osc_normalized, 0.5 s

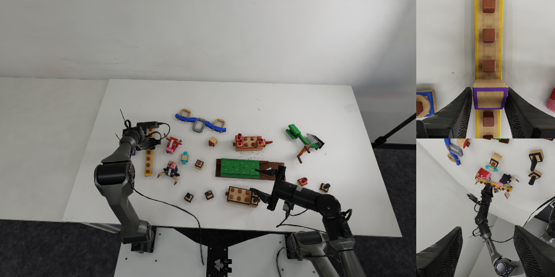R 169 -113 259, 45 77 -44, -85 23 -47, 60. L 396 347 30, 25 1 -97, 11 -99 2, 36. Camera -81 34 996, 48 3 -88, 4 -100 -1

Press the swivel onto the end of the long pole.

[0.000, 0.000, 0.000, 0.000, 0.000, 0.000, -0.20, -0.018, -0.002, 0.013, -0.001, 0.006, 0.005, -0.19]
